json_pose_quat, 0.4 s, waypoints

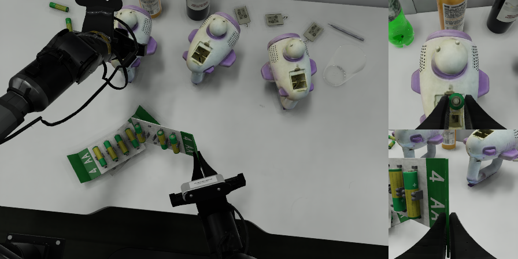R 233 -23 128, 87 37 -33, 39 -92 0, 1. L 450 161 183, 58 -7 -81, -8 -100 3, 13. Camera 101 -30 863, 25 3 -97, 12 -99 0
{"right": {"position": [0.233, -0.023, 0.128], "rotation": [0.113, -0.800, -0.163, -0.566], "gripper": 0.001}, "left": {"position": [0.450, 0.161, 0.183], "rotation": [0.027, 0.950, -0.035, 0.309], "gripper": 0.013}}

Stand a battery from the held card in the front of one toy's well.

{"right": {"rotation": [0.113, -0.799, -0.161, -0.569], "gripper": 0.000}, "left": {"position": [0.446, 0.161, 0.159], "rotation": [0.022, 0.953, -0.037, 0.300], "gripper": 0.006}}
